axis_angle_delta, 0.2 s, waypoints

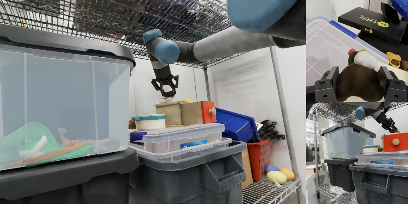R 919 -93 423, 48 -52 -71, -75 -66 -1, 44. Camera 276 345 287, 88 -47 12, -46 -88 -8

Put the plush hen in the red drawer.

position: 0.0 -0.3 0.1; rotation: 0.05 -0.50 0.86 0.2; gripper: 0.4
